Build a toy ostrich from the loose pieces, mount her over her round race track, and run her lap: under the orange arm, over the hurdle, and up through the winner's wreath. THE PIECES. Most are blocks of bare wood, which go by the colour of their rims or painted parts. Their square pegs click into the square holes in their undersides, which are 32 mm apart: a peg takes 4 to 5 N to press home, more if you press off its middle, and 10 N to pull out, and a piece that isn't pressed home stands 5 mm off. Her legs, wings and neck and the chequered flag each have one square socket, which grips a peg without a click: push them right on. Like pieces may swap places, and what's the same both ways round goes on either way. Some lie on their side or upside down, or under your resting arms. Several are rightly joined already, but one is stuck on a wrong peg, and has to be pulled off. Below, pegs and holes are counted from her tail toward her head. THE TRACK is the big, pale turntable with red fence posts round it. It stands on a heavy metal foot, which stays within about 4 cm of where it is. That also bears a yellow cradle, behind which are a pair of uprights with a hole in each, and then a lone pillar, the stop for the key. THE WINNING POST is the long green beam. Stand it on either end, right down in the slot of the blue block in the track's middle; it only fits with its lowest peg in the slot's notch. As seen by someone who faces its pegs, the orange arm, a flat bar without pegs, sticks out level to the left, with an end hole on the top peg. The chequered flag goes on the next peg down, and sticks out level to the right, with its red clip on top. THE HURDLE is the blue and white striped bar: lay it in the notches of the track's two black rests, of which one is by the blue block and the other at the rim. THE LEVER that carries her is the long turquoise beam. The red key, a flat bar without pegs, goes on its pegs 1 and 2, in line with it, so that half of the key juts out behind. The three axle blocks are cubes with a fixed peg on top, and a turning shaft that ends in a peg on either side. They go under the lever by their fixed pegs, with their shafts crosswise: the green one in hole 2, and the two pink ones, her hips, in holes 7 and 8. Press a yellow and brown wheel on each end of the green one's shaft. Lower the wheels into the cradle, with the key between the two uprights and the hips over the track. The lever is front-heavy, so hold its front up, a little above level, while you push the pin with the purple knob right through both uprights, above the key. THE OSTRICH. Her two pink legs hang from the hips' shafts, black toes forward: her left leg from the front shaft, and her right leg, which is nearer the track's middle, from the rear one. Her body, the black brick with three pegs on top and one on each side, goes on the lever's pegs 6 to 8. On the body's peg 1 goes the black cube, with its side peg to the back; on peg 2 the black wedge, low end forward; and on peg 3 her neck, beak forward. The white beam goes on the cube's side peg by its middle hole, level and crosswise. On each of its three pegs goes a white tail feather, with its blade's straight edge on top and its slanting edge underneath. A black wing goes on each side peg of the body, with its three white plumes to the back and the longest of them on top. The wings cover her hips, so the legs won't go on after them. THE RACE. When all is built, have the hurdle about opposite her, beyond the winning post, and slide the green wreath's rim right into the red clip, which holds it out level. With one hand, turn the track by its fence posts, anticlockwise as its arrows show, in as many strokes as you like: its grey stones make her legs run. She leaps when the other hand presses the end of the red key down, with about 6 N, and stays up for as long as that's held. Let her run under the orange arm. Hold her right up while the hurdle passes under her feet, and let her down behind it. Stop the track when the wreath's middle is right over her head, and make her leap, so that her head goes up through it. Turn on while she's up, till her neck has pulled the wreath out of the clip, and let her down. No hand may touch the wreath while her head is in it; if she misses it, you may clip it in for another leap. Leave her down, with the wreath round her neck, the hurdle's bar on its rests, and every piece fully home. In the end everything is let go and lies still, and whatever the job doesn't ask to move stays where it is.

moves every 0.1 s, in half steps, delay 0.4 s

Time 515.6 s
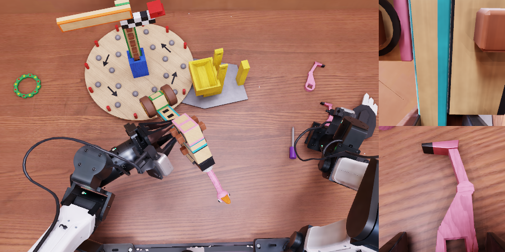C571 R604717329520573565595501470057 L500657310584501554537573442027

R506498500
R506498498
R506498498
R504498500
R504498499
R506498498
R504498499
R506498500
R508496499
R506498500
R504500499
R504500499
R504500499
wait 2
